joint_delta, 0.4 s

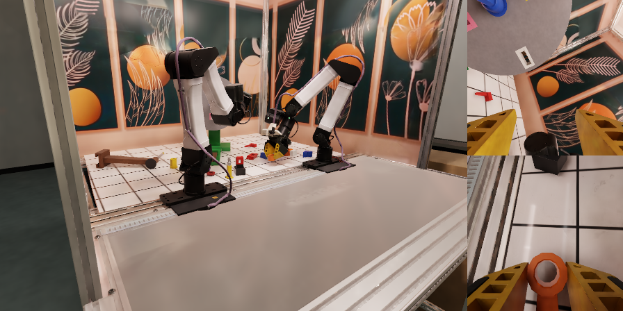R joints 34 70 25 -28 -40 -55, 115 -109 40, -16 64 -75, 99 10 -12, 34. L joints -65 82 29 61 -26 -63, 236 -26 257, 78 -62 13, -34 -23 91, 57. Camera -667 608 328, 80 -54 -26, -55 -83 0

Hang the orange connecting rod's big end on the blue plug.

R456494535425459495489 L429528474550534630501
